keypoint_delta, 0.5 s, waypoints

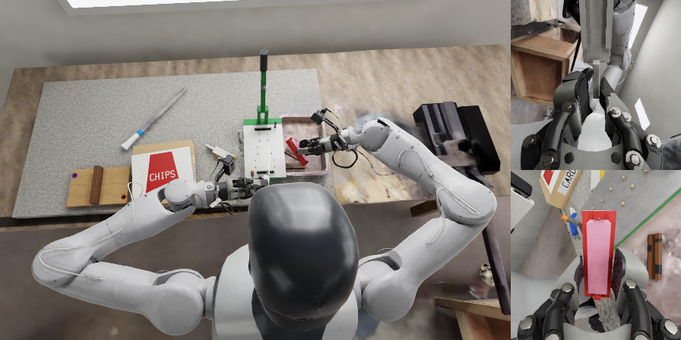R 151 894 397, -89 46 -1, 34 68 64, 33. L 22 799 243, 98 8 19, 4 -97 24, 7. Camera 1015, -1 94 34, 100 1 0

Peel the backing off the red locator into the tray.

R533502426590615479566558491 L550532621486582389473567403
